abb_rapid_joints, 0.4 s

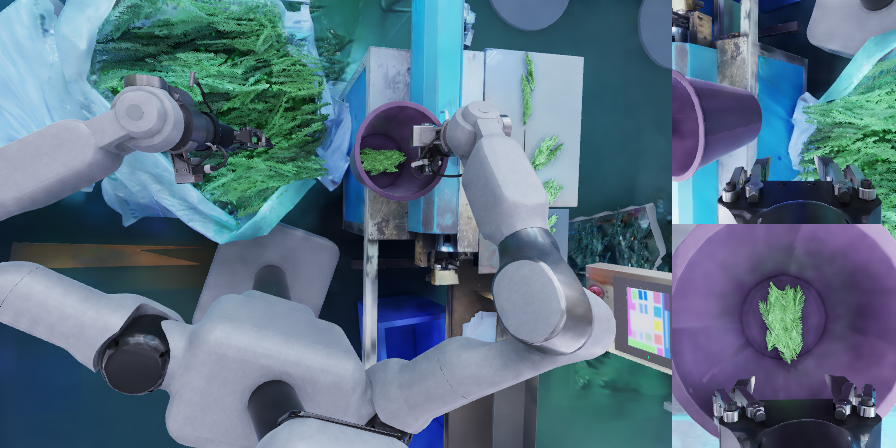R joints -110 -79 42 84 60 3 -48, 536 -216 818, 3 -6 -100, 93 36 1, 79. L joints 140 12 -113 -121 -4 -26 59, 394 163 893, 19 -48 -85, -32 79 -52, 49. Camera 278 97 1717, 1 -18 -98, 33 -93 18
T_ROB_R: MoveAbsJ [-110.2,-78.6,42.1,84.1,60.3,2.8,-48.3], vmax, fine, tool0;
T_ROB_R: g_MoveTo 78.7;
T_ROB_L: MoveAbsJ [139.9,11.8,-112.8,-120.8,-4.2,-25.6,58.8], vmax, fine, tool0;
T_ROB_L: g_MoveTo 49.0;

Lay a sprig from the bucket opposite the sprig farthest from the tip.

T_ROB_R: MoveAbsJ [-118.7,-76.0,46.3,83.1,55.5,-2.0,-44.5], vmax, fine, tool0;
T_ROB_R: g_MoveTo 79.7;
T_ROB_L: g_MoveTo 49.5;
